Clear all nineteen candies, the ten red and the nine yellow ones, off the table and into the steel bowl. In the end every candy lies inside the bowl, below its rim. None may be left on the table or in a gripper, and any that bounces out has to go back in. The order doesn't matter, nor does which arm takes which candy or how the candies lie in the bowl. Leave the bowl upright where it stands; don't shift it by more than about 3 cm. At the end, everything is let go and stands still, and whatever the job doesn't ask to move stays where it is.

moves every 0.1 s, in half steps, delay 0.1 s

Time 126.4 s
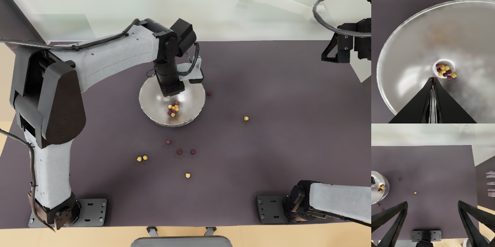C563 R592578328499588547600500501098 L495637346509598516531512406006

L493558494487500503500
L496556491487500503500
L498550489487502503500
L501544488489502502500
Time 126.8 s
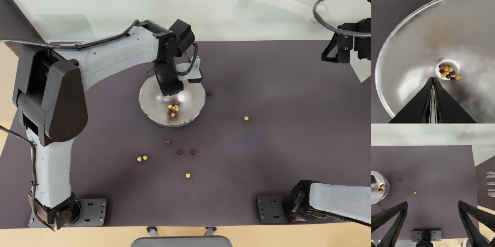C563 R592578328499588547600500501098 L495640347508599515531512406006

L501542488489502502500
L501540488489500502500
L501540486489500502500
L499534487489500502500
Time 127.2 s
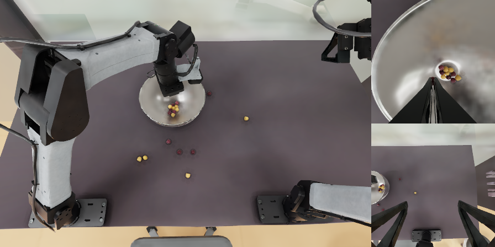C563 R592578328499588547600500501098 L495642347508599513531510405006

L498524489492500500500
L498514491
L497508493
L499504498
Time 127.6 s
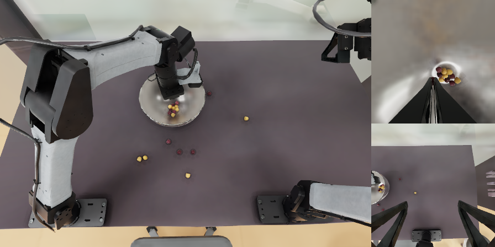C563 R592578328499588547600500501098 L495645346508599510531507405006

hold
hold
hold
L500498500500500500523
L500496500500500500523
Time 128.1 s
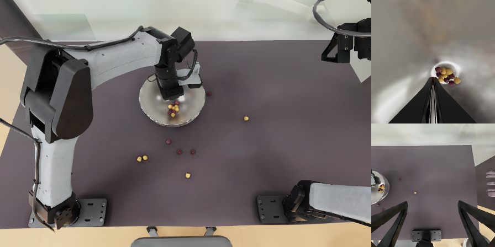C563 R592578328499588547600500501098 L495645346508599510531507405018

L507470469500500502511
L513444437
L516416415500498502500
L528388406502500499500
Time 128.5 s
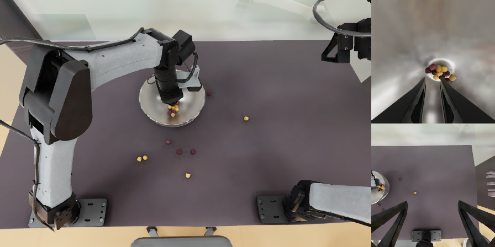C563 R592578328499588547600500501098 L494643338505600505530503405029

L529376410507498497500
L525380411506496499500
L527388412506494499500
L532388415509492496500
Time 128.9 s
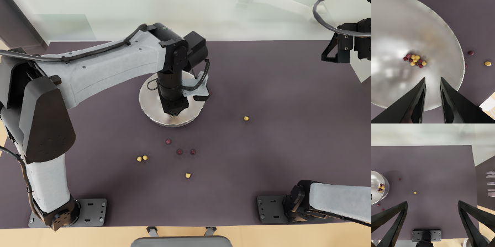C563 R592578328499588547600500501098 L498629321501600500528500404029

L533420421510492494500
L530452425510492494500
L522478433507492496500
L512508433504492501500
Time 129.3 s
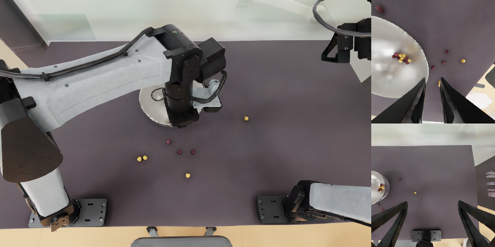C563 R592578328499588547600500501098 L503623307501600500528500404029

L513522437504494499500
L513526437504494499500
L513526437504494499500
L515526438504494499500
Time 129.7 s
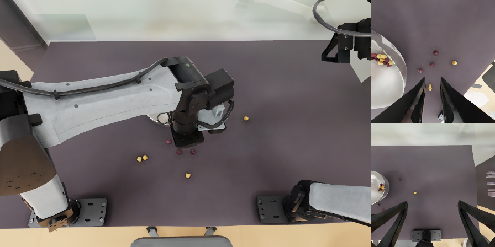C563 R592578328499588547600500501098 L505632297499600499529499404029

L514526440504494499500
L514528440502494499500
L514530442
L511530445502494500500
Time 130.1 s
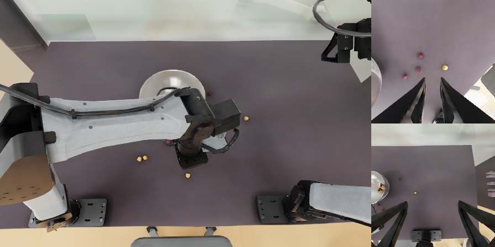C563 R592578328499588547600500501098 L507641288498600499529499404029

L507518461
L505520477
L503528486
L499532487
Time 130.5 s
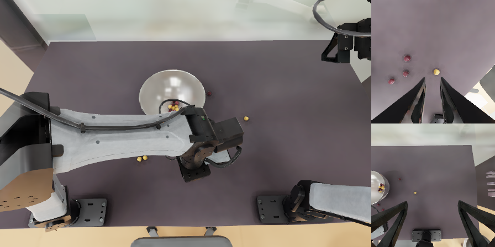C563 R592578328499588547600500501098 L509645283499600499531500405029

L497530487
L499524487
L500518490
L500516490
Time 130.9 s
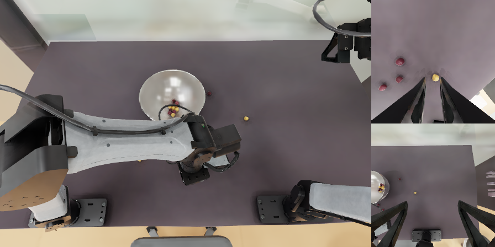C563 R592578328499588547600500501098 L508649282498600499531500405029

L500516490
L500516490
L500514490
L500508492
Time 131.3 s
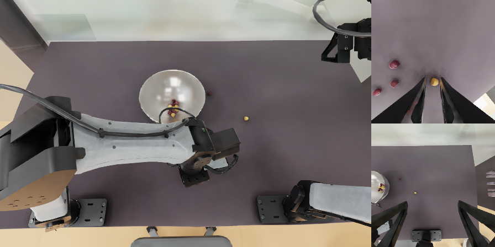C563 R592578328499588547600500501098 L509652282498600499531500405029

L499502494
L501500494
L501500494
L501500496
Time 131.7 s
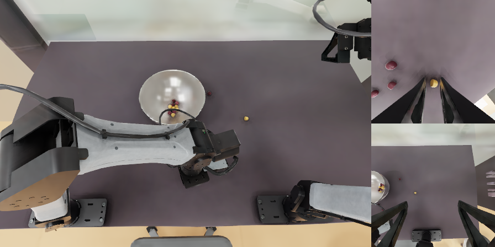C563 R592578328499588547600500501098 L509653281498600499531500405029

hold
hold
hold
L500500500500502500478
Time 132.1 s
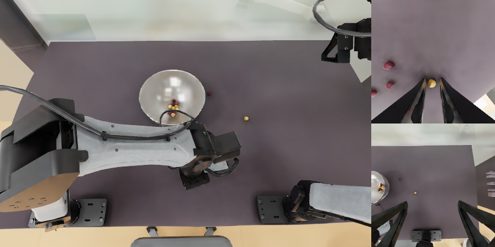C563 R592578328499588547600500501098 L509653280498600499532500405029

L500500502500502500478
L500500502500502500492
hold
hold
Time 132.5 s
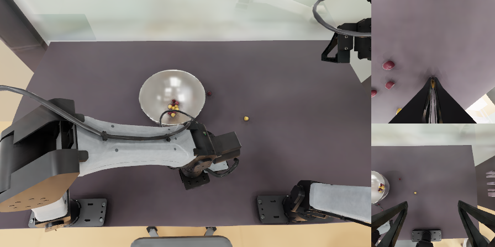C563 R592578328499588547600500501098 L509653280498600499532500405007

hold
L497460505
L493420511
L497388538
L513368567506500483500
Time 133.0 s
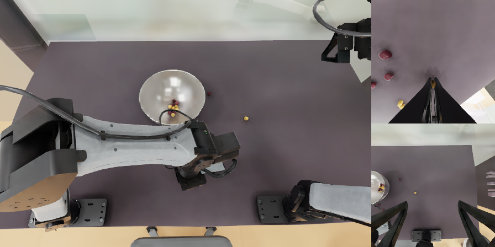C563 R592578328499588547600500501098 L505648280490599496531500405007

L510364587507500481500
L502370587506502483500
L507406559506504485500
L509440533507506487500
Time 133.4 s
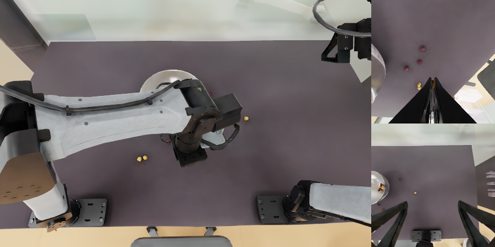C563 R592578328499588547600500501098 L505631292495600497533499406007

L507462512504504491500
L506466508504504491500
L508466508504502491500
L508466508504502491500
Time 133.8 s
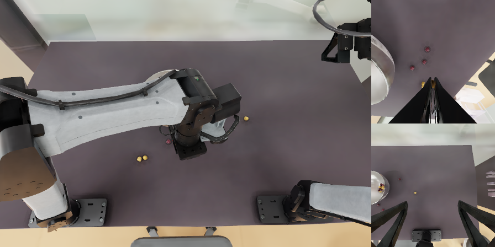C563 R592578328499588547600500501098 L505631293495600498531499405007

L506468508504500491500
L503478505504500493500
L501488504
L500496502
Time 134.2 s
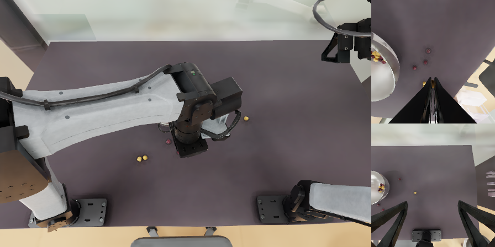C563 R592578328499588547600500501098 L506627294499600500530500405007

hold
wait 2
L495496530
L490490559
L489490573
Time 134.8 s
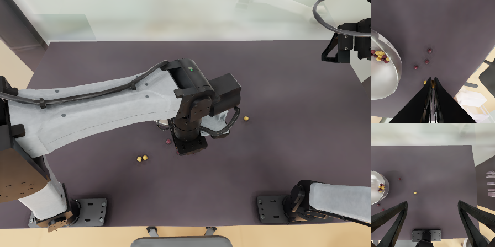C563 R592578328499588547600500501098 L505624298501600500532500405007

L491500574
L489508571494506507500
L492510568494506507500
L489518571497506505500
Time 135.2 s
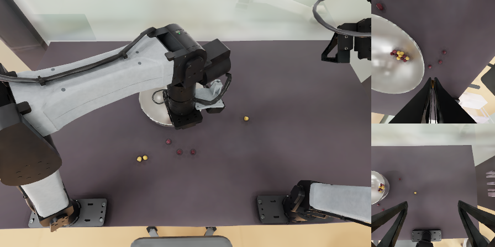C563 R592578328499588547600500501098 L502620311501600501534500406007

L487526573497506505500
L484530566495506505500
L480550559495506505500
L477566552495506505500
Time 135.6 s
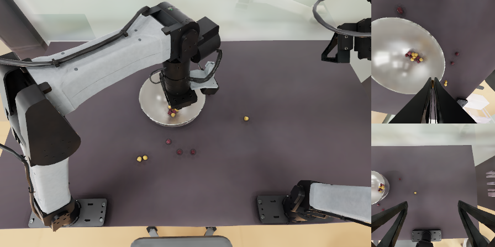C563 R592578328499588547600500501098 L499621323501600501534501406007

L477572544495506505500
L471590536492506508500
L466600529489506510500
L466600523488506509500
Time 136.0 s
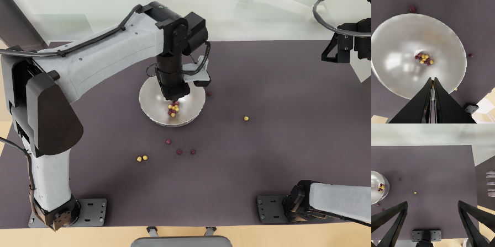C563 R592578328499588547600500501098 L496627333503600503533502406007

L473580508488504509500
L479572503489504510500
L485568505490504508500
L483570504490504508500
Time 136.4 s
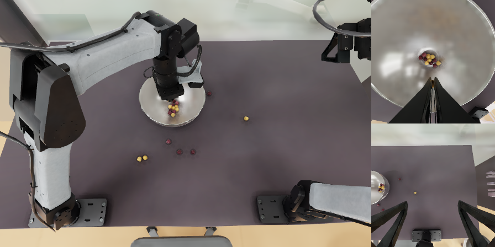C563 R592578328499588547600500501098 L493633336502600503532502405007

L479570503490502508500
L482564498490502508500
L485560494490502508500
L485560494490502508500
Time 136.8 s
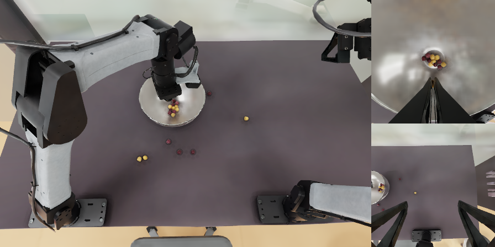C563 R592578328499588547600500501098 L491637339502600503532502405007

L485560494490502508500
L482560496488502507500
L485558492488502507500
L488554489490502508500
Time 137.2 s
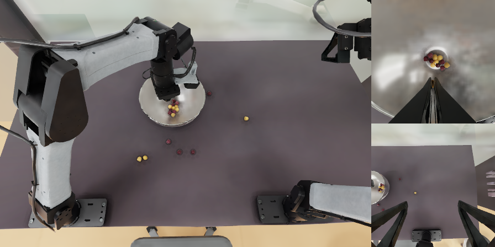C563 R592578328499588547600500501098 L490639340501600502531502405007

L493548486490500506500
L493546486490500506500
L493544486490500506500
L493544484490500506500
